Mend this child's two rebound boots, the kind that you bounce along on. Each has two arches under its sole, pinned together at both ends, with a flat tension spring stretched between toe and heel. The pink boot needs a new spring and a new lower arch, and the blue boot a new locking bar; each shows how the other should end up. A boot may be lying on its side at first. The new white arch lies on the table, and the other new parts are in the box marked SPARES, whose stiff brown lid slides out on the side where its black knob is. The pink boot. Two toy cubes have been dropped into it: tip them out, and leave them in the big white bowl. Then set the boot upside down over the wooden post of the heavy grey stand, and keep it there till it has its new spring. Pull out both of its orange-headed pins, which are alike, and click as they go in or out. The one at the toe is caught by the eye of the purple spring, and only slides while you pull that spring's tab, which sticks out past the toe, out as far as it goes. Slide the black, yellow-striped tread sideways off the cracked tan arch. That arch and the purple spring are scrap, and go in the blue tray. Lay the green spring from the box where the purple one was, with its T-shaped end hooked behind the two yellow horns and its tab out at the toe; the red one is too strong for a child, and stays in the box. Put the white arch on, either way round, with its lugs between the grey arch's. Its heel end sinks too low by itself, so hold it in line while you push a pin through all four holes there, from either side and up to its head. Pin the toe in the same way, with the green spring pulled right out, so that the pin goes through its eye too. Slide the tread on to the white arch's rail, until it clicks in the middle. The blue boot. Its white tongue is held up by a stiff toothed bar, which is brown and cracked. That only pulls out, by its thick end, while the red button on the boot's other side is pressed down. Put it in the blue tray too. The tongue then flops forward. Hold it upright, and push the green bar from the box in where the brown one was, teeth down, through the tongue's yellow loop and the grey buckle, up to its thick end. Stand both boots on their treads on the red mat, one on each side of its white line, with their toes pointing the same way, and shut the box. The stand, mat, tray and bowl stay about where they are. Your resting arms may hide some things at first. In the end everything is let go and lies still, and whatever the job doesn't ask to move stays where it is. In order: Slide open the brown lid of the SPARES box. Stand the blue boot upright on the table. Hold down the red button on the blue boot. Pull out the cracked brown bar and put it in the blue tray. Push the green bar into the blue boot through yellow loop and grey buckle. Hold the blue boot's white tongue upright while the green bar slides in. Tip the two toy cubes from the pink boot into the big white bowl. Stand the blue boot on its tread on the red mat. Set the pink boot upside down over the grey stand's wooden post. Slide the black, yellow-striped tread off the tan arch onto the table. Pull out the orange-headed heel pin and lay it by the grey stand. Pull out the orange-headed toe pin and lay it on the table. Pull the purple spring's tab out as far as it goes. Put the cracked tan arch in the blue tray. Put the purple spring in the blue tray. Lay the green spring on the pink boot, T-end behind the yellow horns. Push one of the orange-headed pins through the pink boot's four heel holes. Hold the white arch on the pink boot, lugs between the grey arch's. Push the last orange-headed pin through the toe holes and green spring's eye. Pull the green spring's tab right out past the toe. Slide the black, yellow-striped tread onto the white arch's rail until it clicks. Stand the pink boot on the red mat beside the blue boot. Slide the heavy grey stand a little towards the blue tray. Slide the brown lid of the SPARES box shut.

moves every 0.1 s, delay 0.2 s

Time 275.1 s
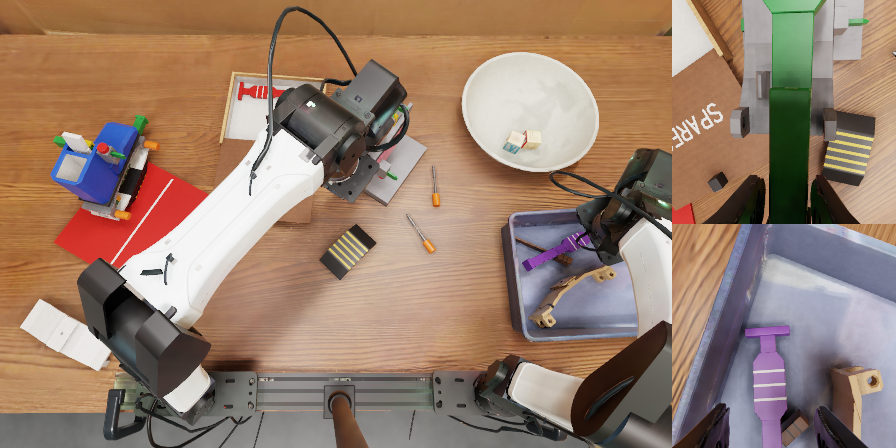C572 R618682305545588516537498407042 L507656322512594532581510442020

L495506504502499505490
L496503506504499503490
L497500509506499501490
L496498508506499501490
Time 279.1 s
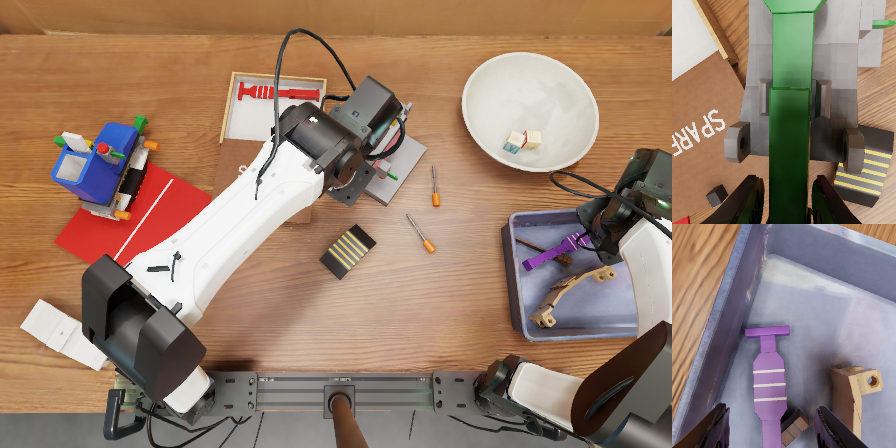C572 R618682305545588516537498407042 L506662324509593536582513444030

hold
hold
hold
R492504498498496502500 L506491499502501499500
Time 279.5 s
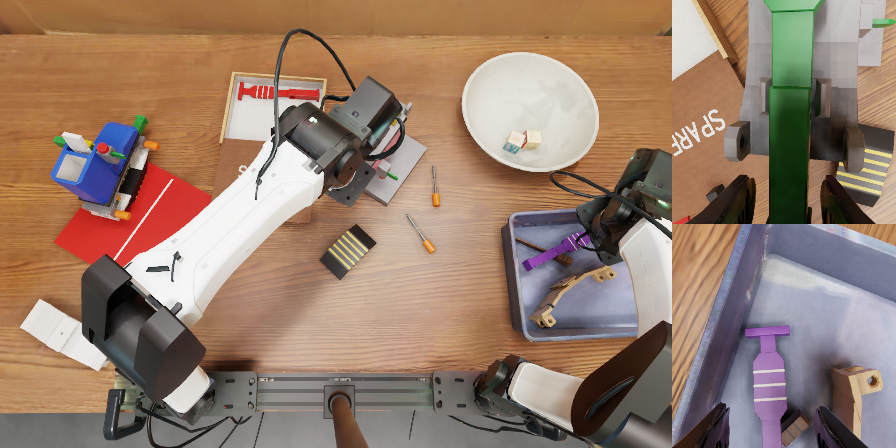C572 R618682305545588516537498407042 L506662324510593536582513444029

R483507496497491503500 L512482499503502497500
R475505498498486502510 L510480500502500498500
R469504499499483501510 L509478500500499499500
R464503499501481500505 L495477498501494499500
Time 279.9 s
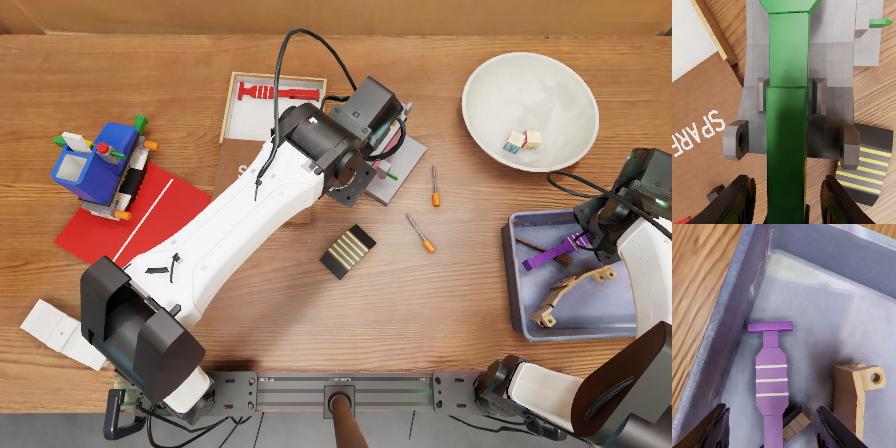C572 R616682306544588516540497408044 L506661323510593536581514443029

R463503500502480500500 L481478495501489499500
R470504499501484500500 L479483494501488499500
R469506500501482500500 L475487490503485498500
R465508501502480499500 L469497487503483498500
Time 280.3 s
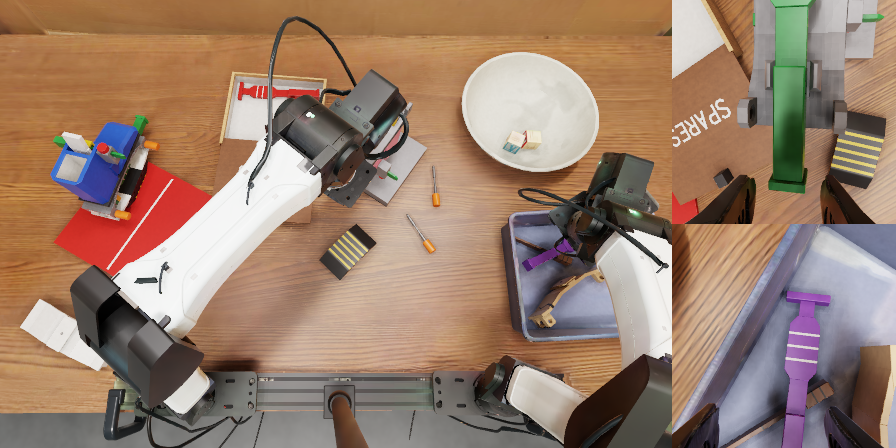C572 R606681306541588525556498417052 L505655321509593536582514445029

R459509501502477499500 L465506483502481499500
R457510500502476499500 L465506484503480499500
R458511500501476499500 L465506484503479499540
R459513499501476499500 L465507484503479499540
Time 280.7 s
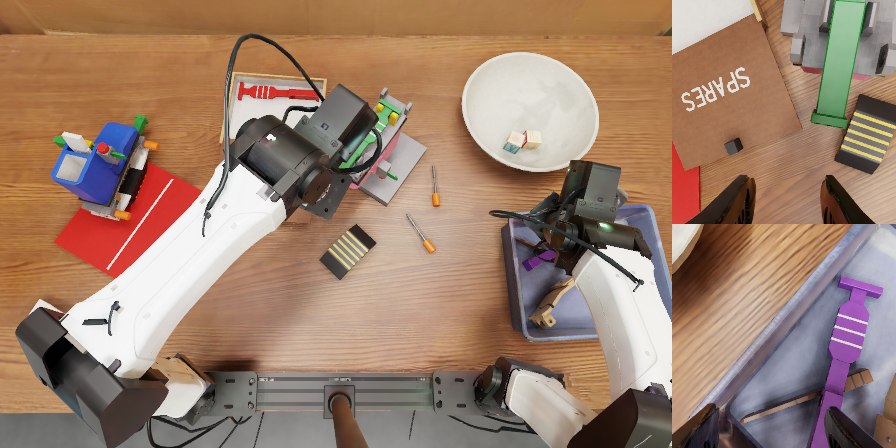C572 R596682309537586536571499430052 L495653315505592540589514457029

R459514500501476499500 L465508484503479499531
R459515499501476499500 L465509484503479499512
R459518498500476499500 L466509484503479499506
R460521497500477498500 L466509485504480499500
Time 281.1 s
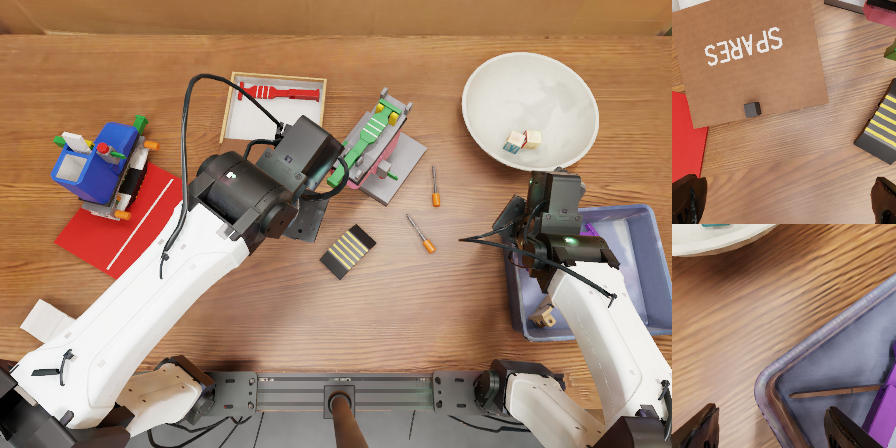C572 R584684311529583547586499450052 L484655309499591543595514474077

R460522496500477498500 L466509485504480499500
R461524496499477498500 L465509484503480499500
R463528493498477497500 L465510483503480500500
R464531491497476497500 L465511482502480500500
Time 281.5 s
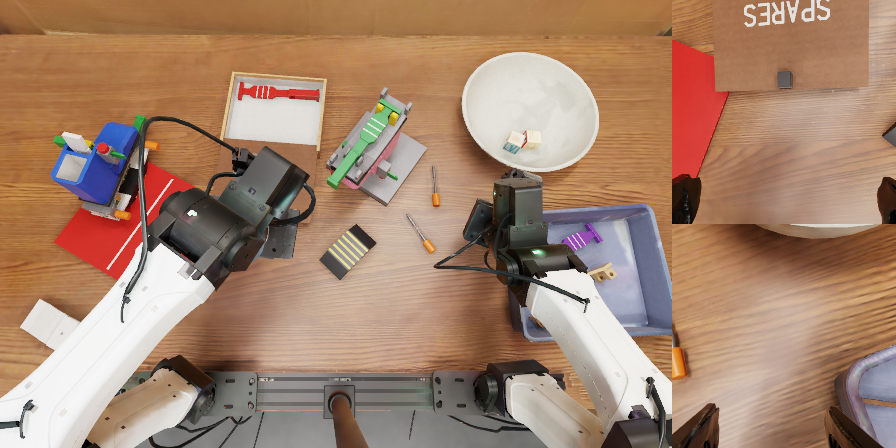C572 R572688314518580557596499471052 L474658303492589545599513491080

R466534489496477497500 L465512482502481500500
R467535489497478497500 L465511482502481500500
R479526498499486498500 L466512481501481500500
R491517507500493500500 L466512480501482501500
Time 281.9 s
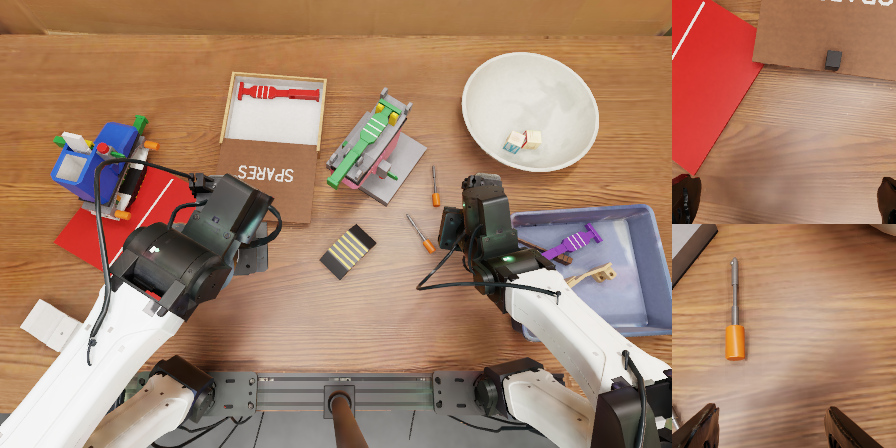C572 R561694315507579561600496494052 L463661297486588546599511509080

R497509512502498501500 L465513479500482501500
R496503514503498502500 L465513478500483501500
R496500510503498501500 L467515478499484500500
R498498507 L468516477498486499500
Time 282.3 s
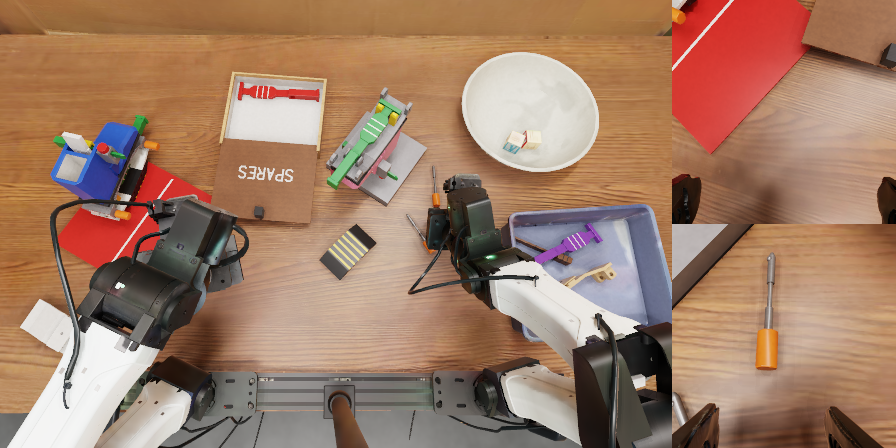C572 R558699318503577563600495501052 L452664291479586546596509527080

R498497505 L468517476498486499500
R498497504 L470517476498488498500
R499497504 L471518477498489498500
R499497504 L472517479498490498500
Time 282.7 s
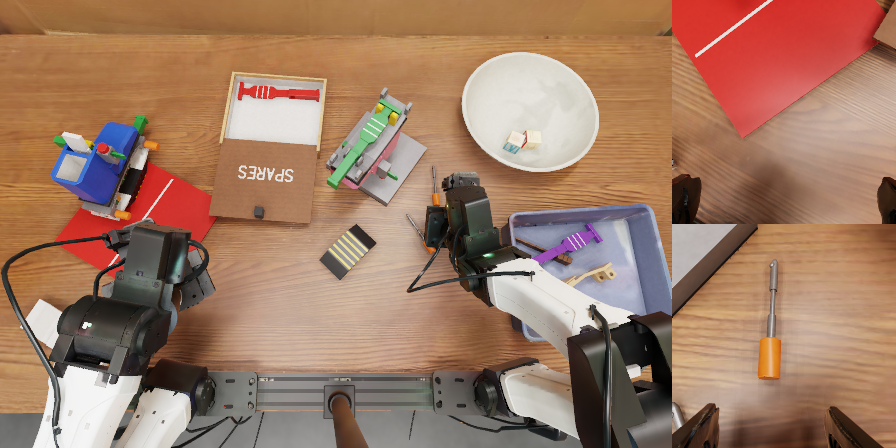C572 R557700320503577564600496501052 L440668285471585544589507546080

R499498503 L472518481499491497500
R499499502 L472518481499492497500
L473518481500492496500
L475518482500493496500
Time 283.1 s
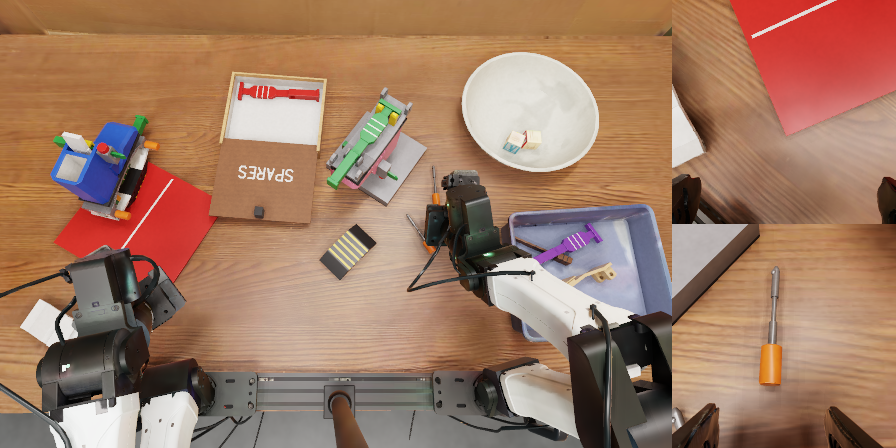C572 R557699321502576565600495502052 L427673278463584540578504563080

L475519483501493496500
L475519484502493495500
L486515491501498495500
L486516492502498494500
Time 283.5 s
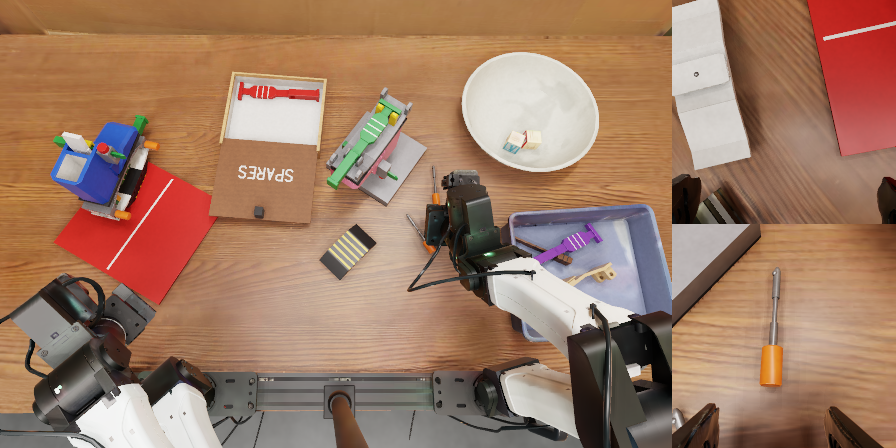C572 R557699321502576565600496502052 L414678270455583534563503577080

L482518491503494494500
L486516491503494494500
L489517493503495494500
L488515494504495495500
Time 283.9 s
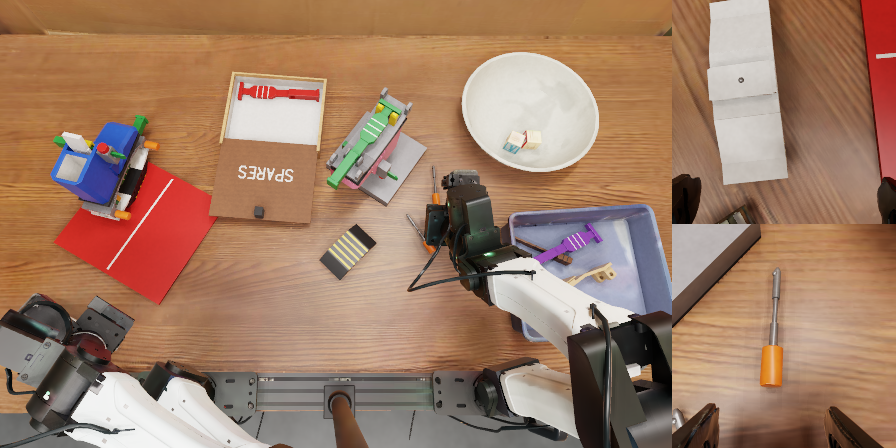C572 R557699321502576565600496502052 L406681266452582530554501584080

L488516493503494495500
L491515494503495494500
L496511498503498495500
L498511501501500496500
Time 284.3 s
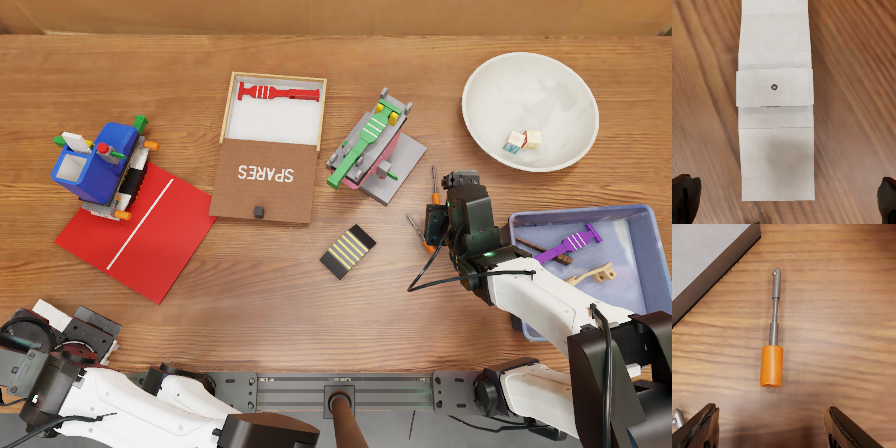C572 R557699321502576565600496502052 L401685263450582528547498588080

L498512504500501497500
L498513504500501497500
L500512502499500496500
L499510501499499497500
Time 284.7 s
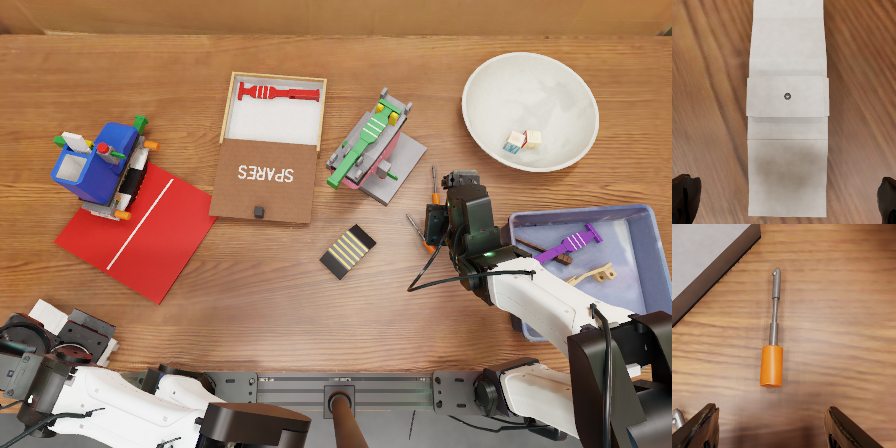C572 R557699321502576565600496502052 L398687262450582528545498589080

L496509501500499499500
L495509500
L498509500500498498500
L500507500500499497500
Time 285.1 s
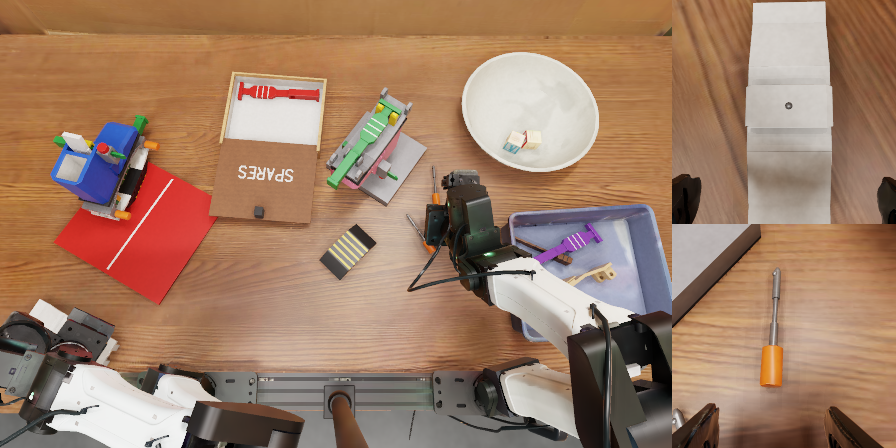C572 R557699321502576565600496502052 L396689263448581528546499589080

L502506500500499497500
L502505500500499497500
L502505500500499497500
L502506500500499496500
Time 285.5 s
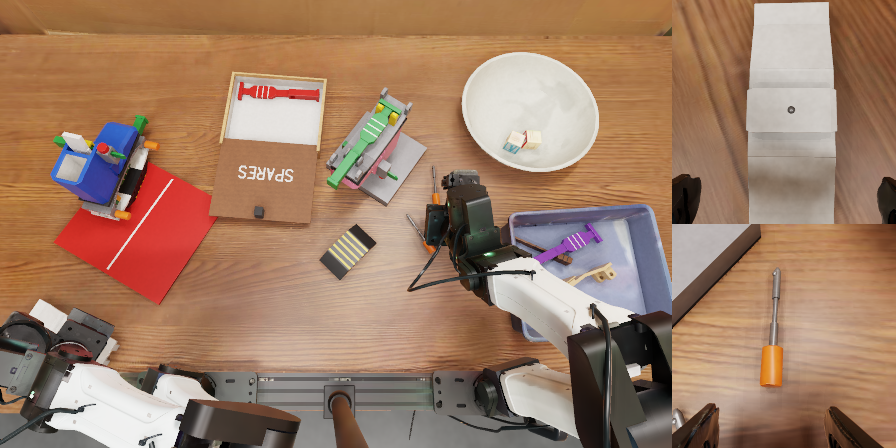C572 R557699321502576565600496502052 L396689263448581527545499589080

L501504500500499497500
L501503501
L500500501
hold
hold
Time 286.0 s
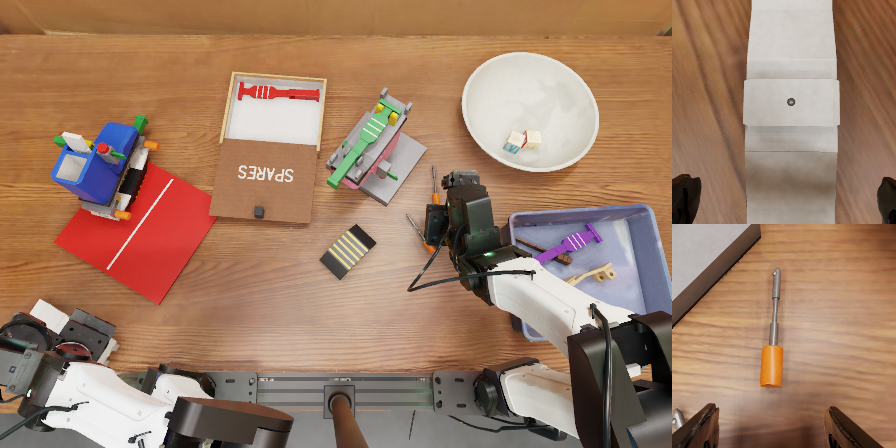C572 R557699321502576565600496502052 L397691262451583526545498589080

R501503502499501501500
R501506504
R500510507
R499512509499501500500
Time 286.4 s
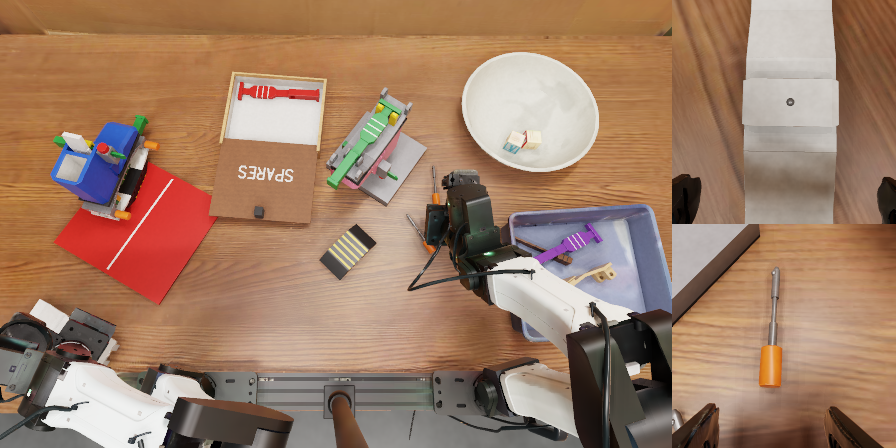C572 R557700321502576565600496502052 L397691263451583526544498590080

R499509506
R500508506
R500506508500502501500
R500508508
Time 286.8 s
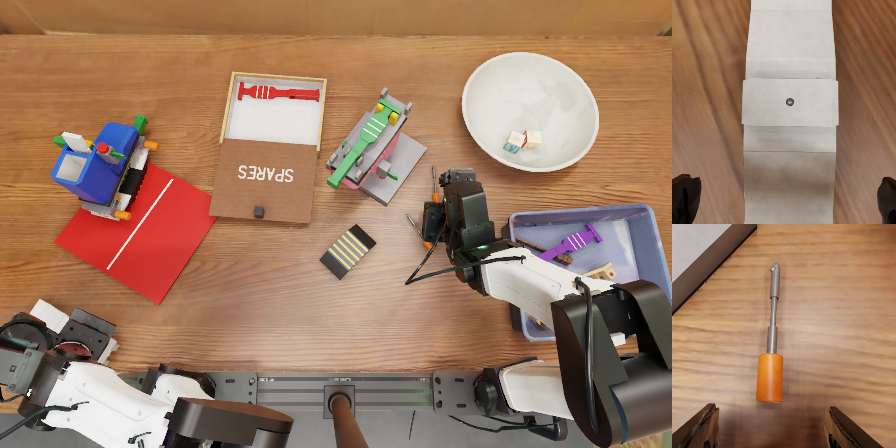C572 R557703323502577564600496502052 L397691263451583526544498590080

R499508506
R500506504500502502500
R500505505
R500504506500501501500
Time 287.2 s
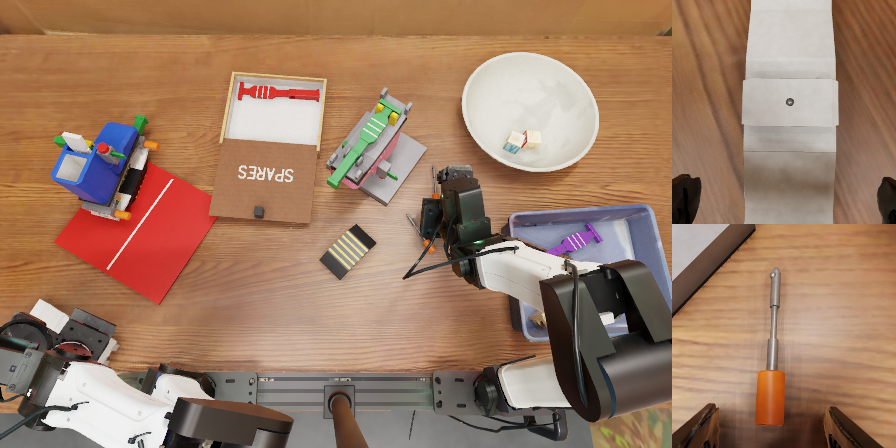C572 R557706326502577564600496501052 L397691263451583526544498590080

R499505507500500500500
R499503505
R500501502
hold
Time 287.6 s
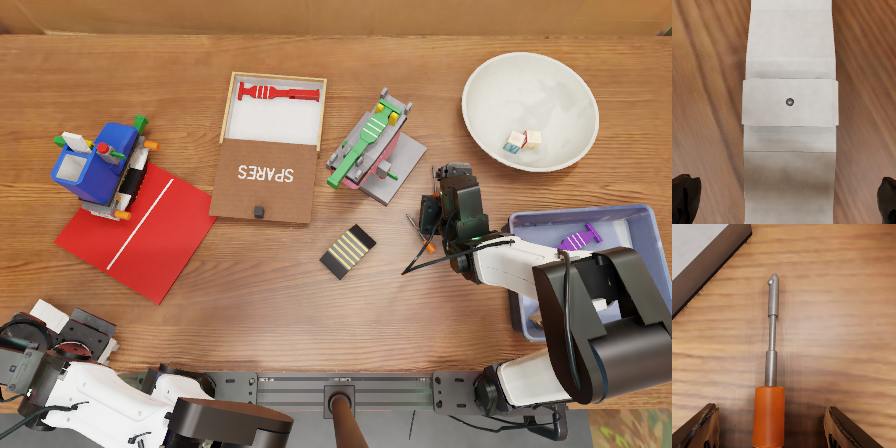C572 R557707328502577564600497500052 L397691263451583526544498590080

hold
R500500500500500500460
R500500500500500500460
R500500500500500500469
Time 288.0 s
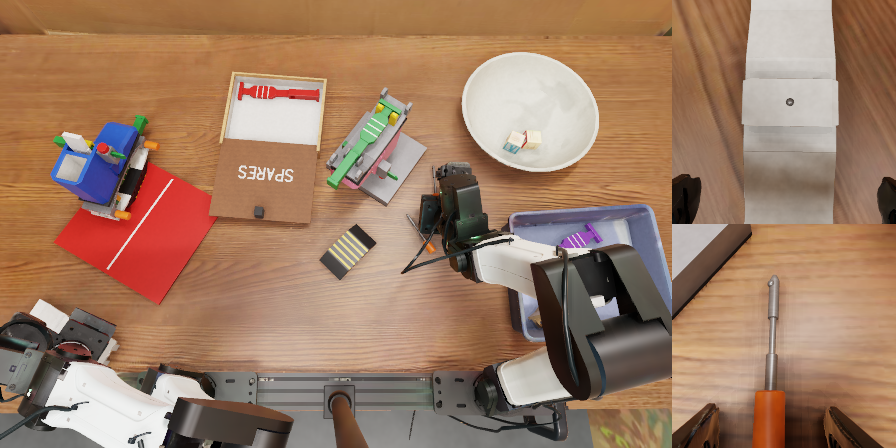C572 R557707328502577564600497500042 L397691263451583526544498590080

R501501499500500499486
R501501499500500499488
R501501499500500499488
R501501499500500499488
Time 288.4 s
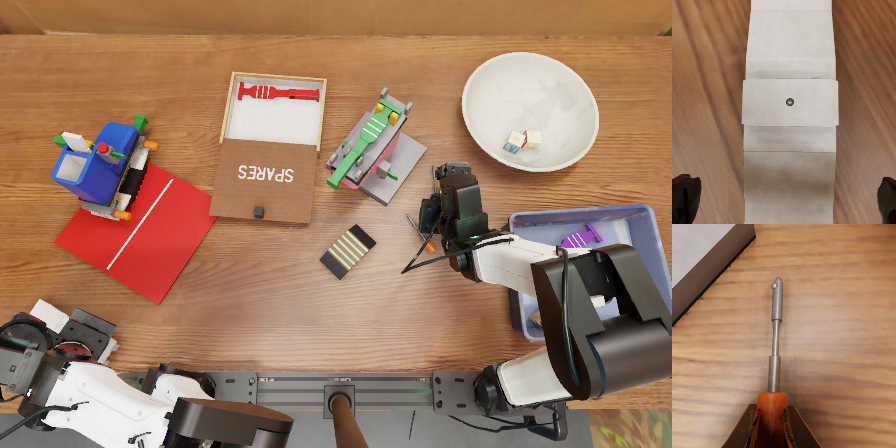C572 R556707328502576565600497501013 L397691263451583526544498590080

hold
hold
hold
R501501498
R501501498
R501501498
R501501498
R501501498
R501501499
R500501499
hold
R500501499
hold
R500501499
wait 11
R499491504502500501490 L499503500500500500514
R498482508504500502490 L498506501500500499514
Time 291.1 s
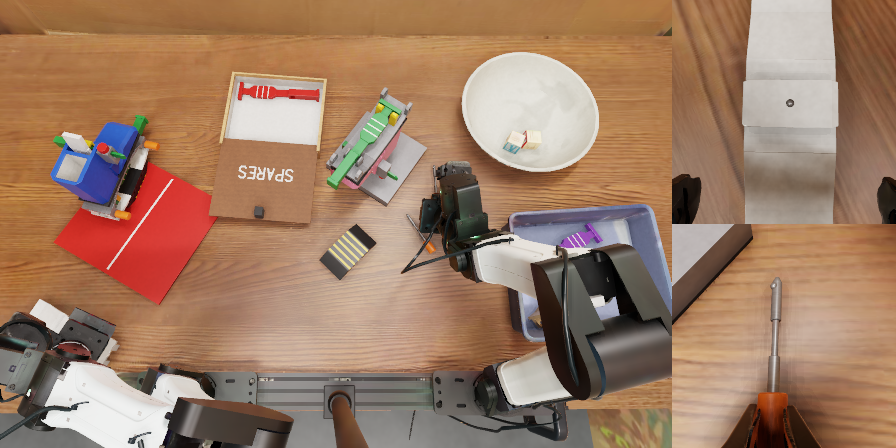C572 R557707328502576565600497500013 L396691263451583526544498590080

R498481509505500502490 L499507501500500499507
R496475509505500502490 L500512501
R496470509505500502490 L499515502
R496471511506500502490 L502516501499499497500
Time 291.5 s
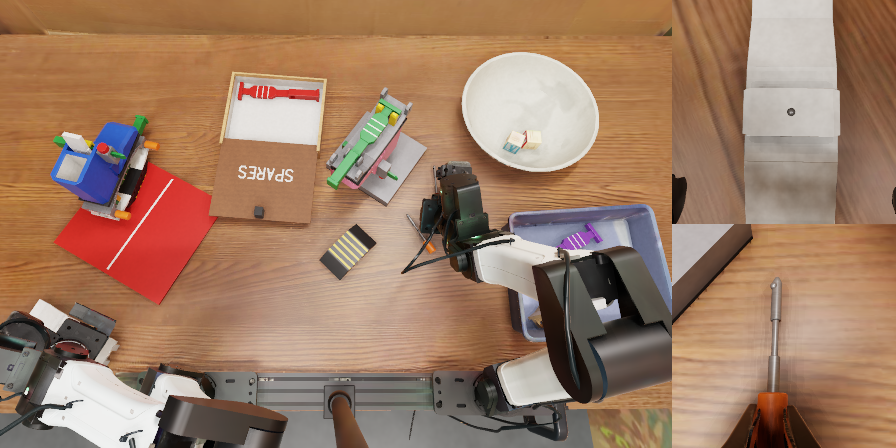C572 R557707328503577564600496500013 L395691263450582527544498590094

R496472512506500502490 L506520499499499495500
R497476509504500502490 L506521499499499496500
R497477508503500502490 L506522499499499496500
R496476510504500502490 L509524498499499495500
